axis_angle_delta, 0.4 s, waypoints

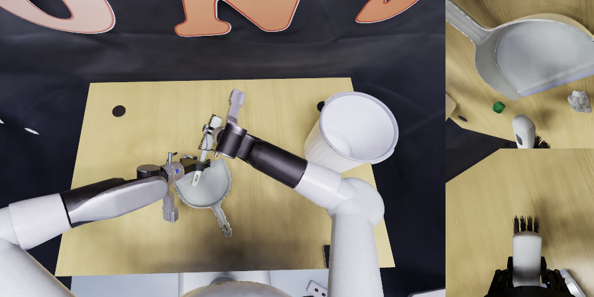R 560 29 156, 50 20 -84, -28 -88 -38, 36. L 453 73 145, 45 -46 -77, 33 88 -33, 46. Camera 187 4 982, 35 -1 -94, -3 -100 0

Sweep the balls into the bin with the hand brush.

right position: 0.0 0.0 0.0; rotation: 0.90 0.42 0.11 0.1; gripper: 0.0
left position: 0.3 -0.4 -0.5; rotation: -0.87 -0.48 0.03 0.2; gripper: 4.4
